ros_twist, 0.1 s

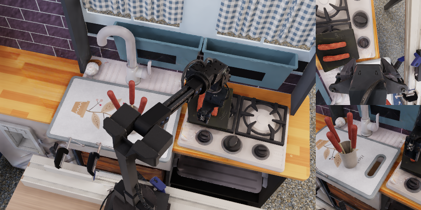R 252 -120 158, -3 1 -100, -98 17 4, 55. Camera -223 -94 878, 54 11 -84, 22 -98 1

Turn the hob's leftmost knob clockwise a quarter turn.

twist: {linear: {x: -0.008, y: 0.000, z: 0.063}, angular: {x: 0.08, y: 0.00, z: -0.05}}
gripper: {position: 0.056}
